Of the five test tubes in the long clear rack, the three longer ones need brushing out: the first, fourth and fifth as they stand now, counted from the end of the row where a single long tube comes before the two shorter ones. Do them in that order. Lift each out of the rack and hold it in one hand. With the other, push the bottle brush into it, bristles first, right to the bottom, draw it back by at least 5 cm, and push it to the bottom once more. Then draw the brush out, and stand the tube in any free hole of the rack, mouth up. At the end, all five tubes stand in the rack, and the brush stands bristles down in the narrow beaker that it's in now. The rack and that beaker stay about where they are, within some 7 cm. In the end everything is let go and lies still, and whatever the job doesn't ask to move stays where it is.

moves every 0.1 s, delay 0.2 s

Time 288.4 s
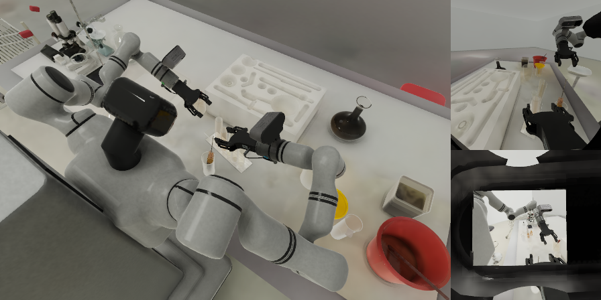C558 R495654362428542555563507577051e540634268 L479673406575555463457498410066e393638392

R491524507500500500491 L516516492500500500492
R488530510500501501485 L521521489500501500484
R487530512500501501489 L523520489500501500488
R487528511500501501494 L522517489500500500493
R485520512500501501489 L519514489
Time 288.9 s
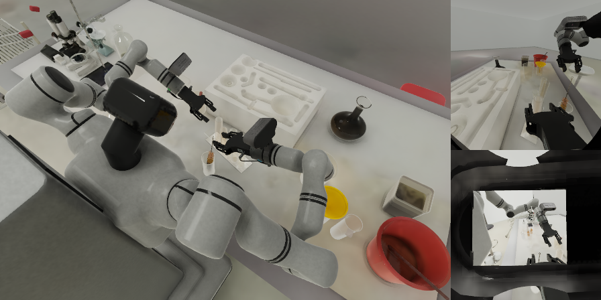C558 R491664364428543554563507578036e537638270 L485680404575556463457498410052e396640390

R483514513500500501490 L518513490
R490506509501500501472 L511507494499501500471
R497501504501500500477 L505501497500501499471
R500500502500501500489 L502499499500500499482
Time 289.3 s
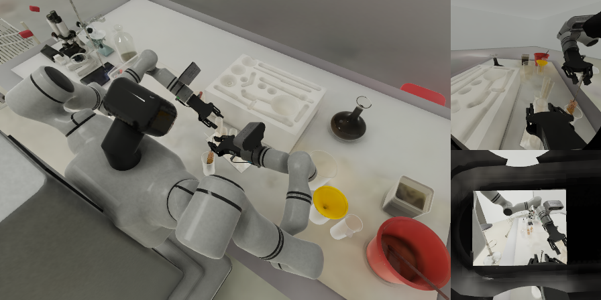C558 R485672368428542554563508578018e532643272 L492686400575556464458498410043e400643387

L501498499500500500490
L501499499500500500490
L501499499500500499490
R501490500 L500488500
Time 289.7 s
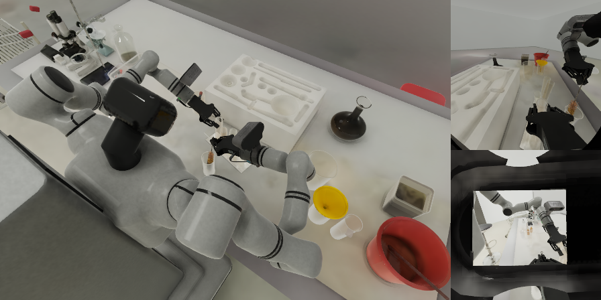C558 R485672369428542555563508577003e532643273 L493686400575556463457498410030e401643388

R502479500 L500478500
R504473500 L500471501
R504473499 L500471501
R504472499 L500469501
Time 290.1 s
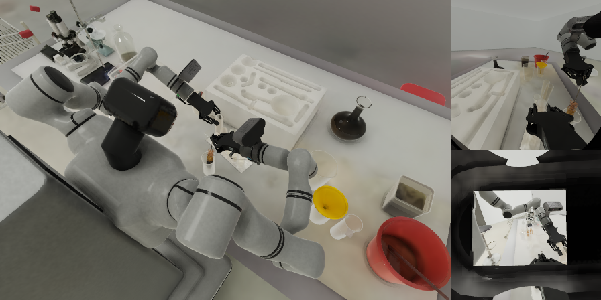C558 R485666369428542555564508577003e534642273 L493681400575555463458497409030e400642388

R504472499 L500469500
R504466499 L489470491
R505461499 L478471482502501498490
R505460499 L471477479
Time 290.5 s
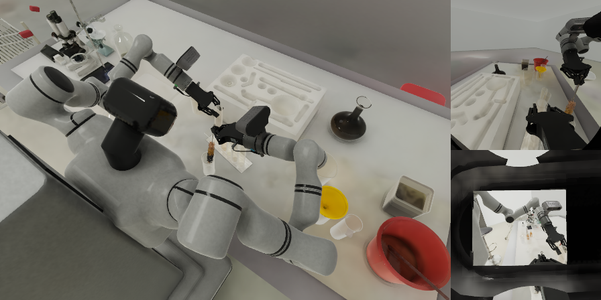C558 R487654370428542555564508577003e539637274 L492668399575555463458497409030e399640390

R505462499 L472479480501500498490
R503478499 L483489489
R501494499 L494498498
hold
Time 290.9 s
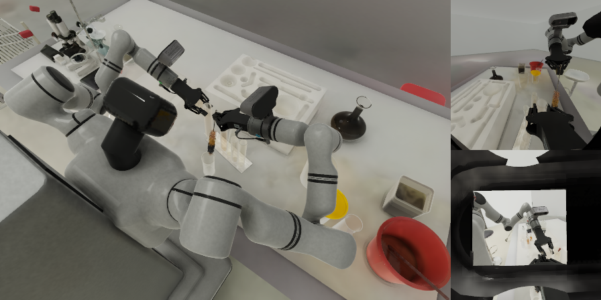C558 R489638370428542555563508577003e546629277 L482658391577553463457501410030e391642387

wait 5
R500484500
R500468500
R499455502501499498498
R499452503501499497498
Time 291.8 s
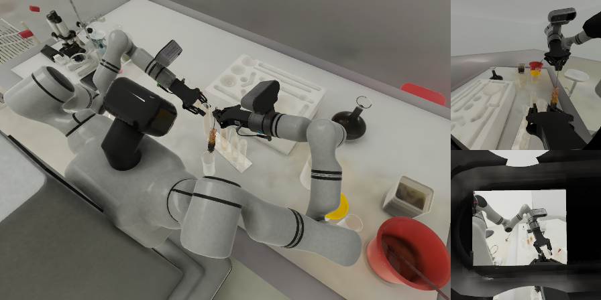C558 R489634369428542555564509577003e548626279 L482658391577553464457500410030e390642387

R497450509501499496498
R495452514501500496498
R491454521502500496498
R489456526501500496498
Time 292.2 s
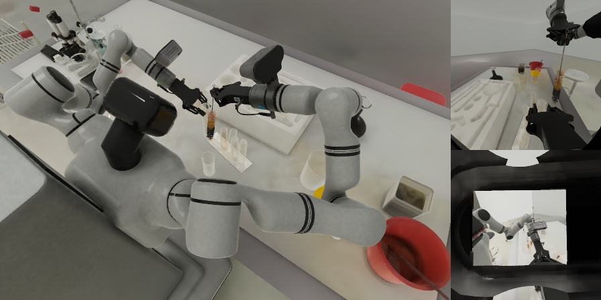C558 R488614372429544555563507577003e554612287 L482658391577553464457500410030e390642387

R486460531501499496498
R485464535502499495498
R485471533501500495498
R485475530501500496498
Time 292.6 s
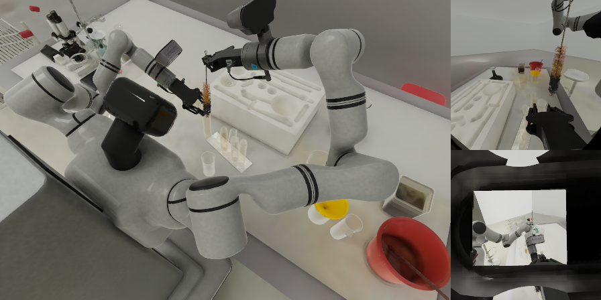C558 R483597383431547555564503577003e554595301 L482658391577553464457501410030e390642387

R491486517
R496495505
hold
hold
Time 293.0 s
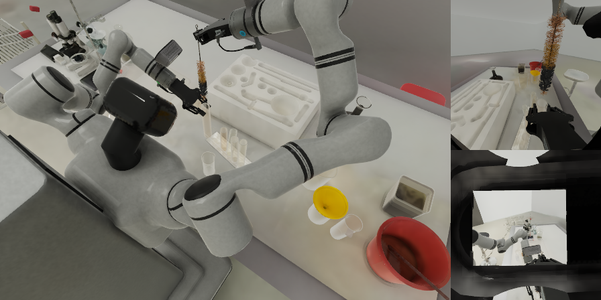C558 R479589392433550555564500577003e549585312 L482658391577553464457501410030e390642387

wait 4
R500511500
R500522500
R500529501
R500531501
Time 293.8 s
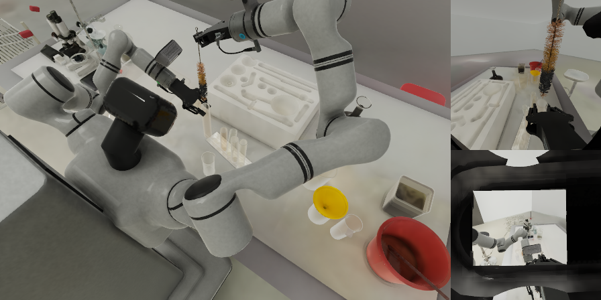C558 R479592392433550555563500577003e550587312 L482658391577553464457501410030e390642387

R500534500
R500535501
R500527501
R500527500
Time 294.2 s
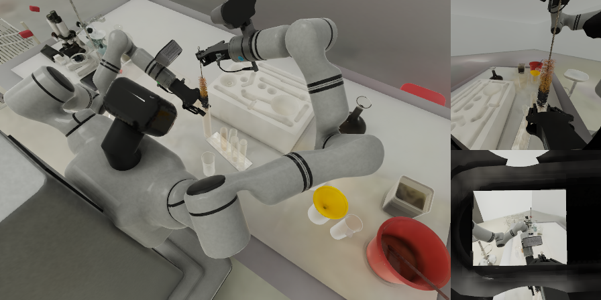C558 R479606393433550555563499577003e551596309 L482658391577553464457501410030e390642387

R500531500
R500535500
R500534501
R500535501
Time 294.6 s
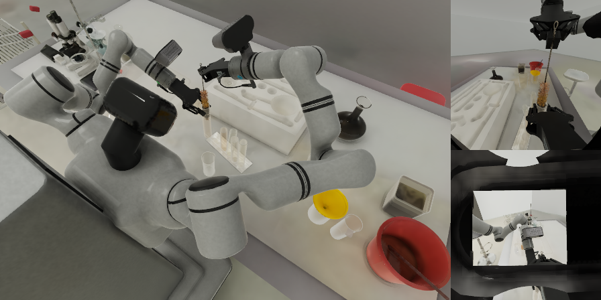C558 R479620393433550555563499577003e551607306 L482658391577553464457501410030e390642387

R500535501
R500535500
R500535500
R500523501
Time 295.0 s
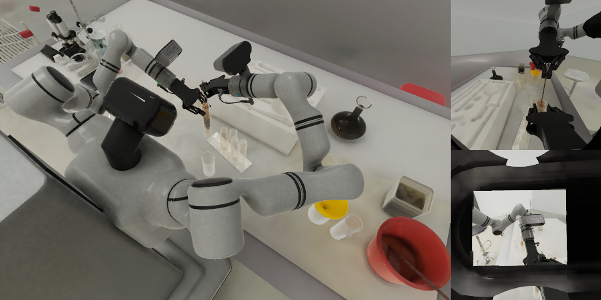C558 R479633393433550555563500577003e549616303 L482658391577553464457501410030e390642387

R500515501
R500513501
R500503500
R501493500
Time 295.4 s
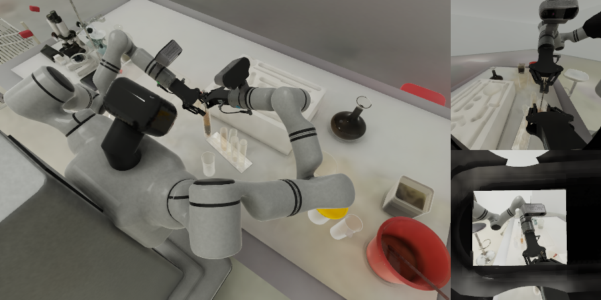C558 R479643393433549555563500577003e548621300 L481658391576554464457500410030e390642387

R501476500
R500462500
R500460500
R500465500
